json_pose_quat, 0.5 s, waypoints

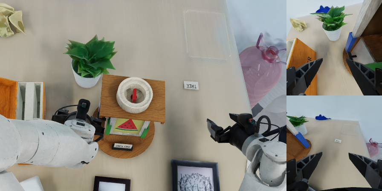R 452 -300 139, 77 23 -59, 26 -96 -3, 80. L 481 144 115, 64 -10 -76, -25 -96 -9, 69. Camera 11 193 1170, 45 -21 -87, -9 -98 19
{"right": {"position": [0.452, -0.300, 0.139], "rotation": [0.075, -0.885, -0.111, -0.446], "gripper": 0.080}, "left": {"position": [0.481, 0.144, 0.115], "rotation": [0.003, 0.929, -0.133, 0.345], "gripper": 0.069}}

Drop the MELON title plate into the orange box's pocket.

{"left": {"position": [0.404, 0.113, 0.126], "rotation": [0.038, 0.915, -0.179, 0.360]}}
